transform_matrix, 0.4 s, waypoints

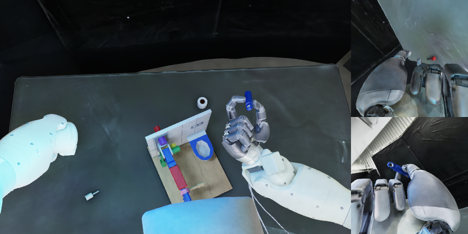R 453 -144 340, 58 -13 80, -23 -97 1, 14, tips -38 -85 195, -36 -104 194, -20 -77 98, -1 -80 91, 17 -86 81. L 498 418 133, 46 -14 -88, -26 92 -29, 31, tips -47 78 196, -45 117 196, -20 75 101, 1 78 94, 18 84 83. Camera 176 51 1037, 33 -2 -94, -6 -100 0
right matrix: -0.780 -0.229 0.582 0.453 0.187 -0.974 -0.132 -0.144 0.597 0.006 0.802 0.340; gripper: 0.014; thumb: -0.038 -0.085 0.195; index: -0.036 -0.104 0.194; middle: -0.020 -0.077 0.098; ring: -0.001 -0.080 0.091; little: 0.017 -0.086 0.081
left matrix: -0.846 -0.264 0.463 0.498 -0.364 0.921 -0.139 0.418 -0.389 -0.286 -0.876 0.133; gripper: 0.031; thumb: -0.047 0.078 0.196; index: -0.045 0.117 0.196; middle: -0.020 0.075 0.101; ring: 0.001 0.078 0.094; little: 0.018 0.084 0.083

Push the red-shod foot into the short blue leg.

right matrix: -0.780 -0.229 0.582 0.453 0.187 -0.974 -0.132 -0.144 0.597 0.006 0.802 0.339; gripper: 0.000; thumb: -0.039 -0.085 0.195
left matrix: -0.781 -0.440 0.444 0.483 -0.491 0.871 -0.001 0.530 -0.386 -0.219 -0.896 0.040; gripper: 0.034; ring: 0.000 0.078 0.094
